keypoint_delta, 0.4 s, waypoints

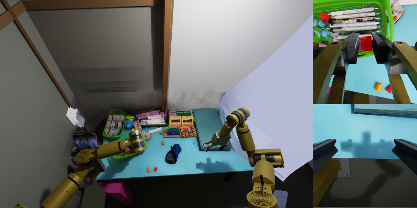R 371 1066 496, -2 100 3, 100 1 7, 91. L -157 1080 560, -11 93 34, 96 1 27, 21. Camera 1217, -1 76 65, 100 1 0

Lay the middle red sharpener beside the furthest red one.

L571526463534500487541501520
